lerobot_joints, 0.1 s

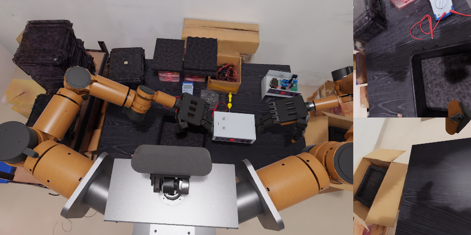R joints 16 26 86 73 -143 -80 37, 263 -517 194, -43 -32 -84, -52 -68 52, 145, tips -94 -47 167, -175 -200 127, -149 -222 126, -37 -90 44, -19 -109 36. L joints -4 82 21 -83 -45 3 -37, 291 -48 188, 4 36 -93, 50 -82 -29, 145, tips -95 48 166, -175 202 126, -146 221 129, -37 91 42, -19 109 34. Camera -141 -19 1194, 42 3 -91, 5 -100 -1
{"right_j1.pos": 16.5, "right_j2.pos": 25.7, "right_j3.pos": 86.3, "right_j4.pos": 73.5, "right_j5.pos": -142.8, "right_j6.pos": -79.9, "right_j7.pos": 37.4, "right_grip.pos": 97, "right_thumb_x.pos": -93.9, "right_thumb_y.pos": -46.6, "right_thumb_z.pos": 166.7, "right_index_x.pos": -174.6, "right_index_y.pos": -199.8, "right_index_z.pos": 126.7, "right_middle_x.pos": -149.0, "right_middle_y.pos": -222.2, "right_middle_z.pos": 125.9, "right_ring_x.pos": -36.7, "right_ring_y.pos": -90.0, "right_ring_z.pos": 43.7, "right_little_x.pos": -18.5, "right_little_y.pos": -108.9, "right_little_z.pos": 36.0, "left_j1.pos": -3.7, "left_j2.pos": 82.4, "left_j3.pos": 20.8, "left_j4.pos": -82.8, "left_j5.pos": -44.8, "left_j6.pos": 3.0, "left_j7.pos": -37.3, "left_grip.pos": 96, "left_thumb_x.pos": -95.0, "left_thumb_y.pos": 47.8, "left_thumb_z.pos": 166.1, "left_index_x.pos": -174.9, "left_index_y.pos": 201.7, "left_index_z.pos": 125.8, "left_middle_x.pos": -145.7, "left_middle_y.pos": 220.8, "left_middle_z.pos": 128.6, "left_ring_x.pos": -37.2, "left_ring_y.pos": 90.6, "left_ring_z.pos": 41.5, "left_little_x.pos": -18.5, "left_little_y.pos": 109.1, "left_little_z.pos": 34.5}

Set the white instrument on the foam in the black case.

{"right_j1.pos": 17.3, "right_j2.pos": 26.6, "right_j3.pos": 86.4, "right_j4.pos": 75.7, "right_j5.pos": -141.8, "right_j6.pos": -77.7, "right_j7.pos": 37.2, "right_grip.pos": 100, "right_thumb_x.pos": -93.9, "right_thumb_y.pos": -46.7, "right_thumb_z.pos": 166.7, "right_index_x.pos": -174.6, "right_index_y.pos": -200.1, "right_index_z.pos": 127.4, "right_middle_x.pos": -149.1, "right_middle_y.pos": -222.2, "right_middle_z.pos": 125.9, "right_ring_x.pos": -36.9, "right_ring_y.pos": -90.2, "right_ring_z.pos": 43.4, "right_little_x.pos": -18.4, "right_little_y.pos": -108.8, "right_little_z.pos": 36.4, "left_j1.pos": -2.7, "left_j2.pos": 79.6, "left_j3.pos": 20.2, "left_j4.pos": -84.7, "left_j5.pos": -44.4, "left_j6.pos": 1.9, "left_j7.pos": -36.9, "left_grip.pos": 99, "left_thumb_x.pos": -95.0, "left_thumb_y.pos": 48.0, "left_thumb_z.pos": 166.0, "left_index_x.pos": -175.1, "left_index_y.pos": 201.9, "left_index_z.pos": 125.6, "left_middle_x.pos": -145.5, "left_middle_y.pos": 220.6, "left_middle_z.pos": 128.8, "left_ring_x.pos": -37.2, "left_ring_y.pos": 90.7, "left_ring_z.pos": 42.1, "left_little_x.pos": -18.5, "left_little_y.pos": 109.1, "left_little_z.pos": 34.6}
